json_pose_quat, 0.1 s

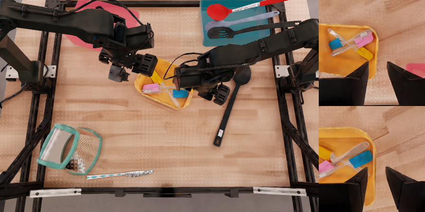R -43 -97 82, 7 13 -99, -40 -90 -14, 27. L 23 103 132, 4 -23 -97, 38 91 -20, 28. Camera -300 27 831, 27 0 -96, 0 -100 0
{"right": {"position": [-0.043, -0.097, 0.082], "rotation": [0.069, -0.975, 0.208, -0.019], "gripper": 0.027}, "left": {"position": [0.023, 0.103, 0.132], "rotation": [0.040, 0.189, 0.975, -0.108], "gripper": 0.028}}

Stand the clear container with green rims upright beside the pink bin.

{"right": {"position": [-0.042, -0.109, 0.101], "rotation": [0.070, -0.976, 0.208, -0.018], "gripper": 0.028}, "left": {"position": [-0.001, 0.118, 0.191], "rotation": [0.031, 0.158, 0.979, -0.123]}}
